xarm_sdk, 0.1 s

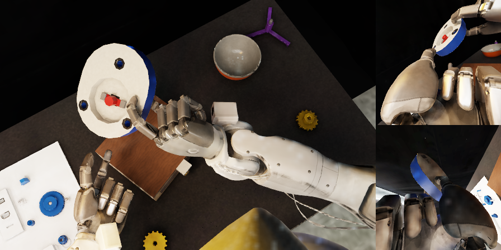R 487 -23 297, 98 20 8, 17 -45 -88, 29, tips -43 -75 195, -41 -116 199, -22 -78 99, -2 -81 93, 16 -87 81. L 439 95 242, 71 -61 36, 11 -41 -90, 58, tips -50 63 193, -49 135 199, -20 79 100, 0 81 94, 18 85 83. Camera 222 31 955, 26 -15 -95, -50 -86 0
right.set_servo_cartesian([487.4, -23.1, 297.5, -84.8, -28.3, -80.6])
right.set_gripper_position(261)
right.move_thumb(-43.1, -75.3, 194.8)
right.move_index(-41.4, -115.8, 199.0)
right.move_middle(-21.8, -77.8, 99.3)
right.move_ring(-1.6, -80.8, 93.0)
right.move_little(16.3, -87.3, 81.1)
left.set_servo_cartesian([439.0, 95.1, 242.2, -68.1, -12.9, -135.6])
left.set_gripper_position(507)
left.move_thumb(-49.5, 63.4, 193.2)
left.move_index(-49.0, 134.9, 199.4)
left.move_middle(-19.6, 78.6, 100.1)
left.move_ring(-0.1, 80.8, 93.8)
left.move_little(18.2, 85.1, 82.8)

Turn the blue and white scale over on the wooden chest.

right.set_servo_cartesian([487.2, -22.2, 297.4, -85.3, -27.4, -80.4])
right.set_gripper_position(0)
right.move_index(-41.4, -115.7, 199.0)
left.set_servo_cartesian([441.4, 93.5, 243.3, -68.1, -13.5, -135.6])
left.set_gripper_position(523)
left.move_thumb(-49.3, 63.8, 193.2)
left.move_index(-48.8, 134.5, 199.4)
